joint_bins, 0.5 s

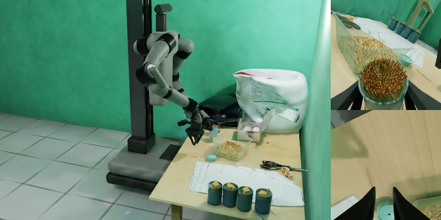R joints -14 69 -58 -118 -63 -20 -49, 289 -177 74, -3 13 -99, 37 92 10, 22. L joints 30 34 -20 -93 28 -24 -44, 350 34 68, 56 -83 -5, -75 -53 40, 48. Torso joints 307. Base. Camera 687 -1746 848, -32 88 -34, 94 34 0

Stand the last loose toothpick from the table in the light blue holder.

128 125 122 132 94 120 123 66 128 128 128 128 128 128 128 117 128 128 128 128
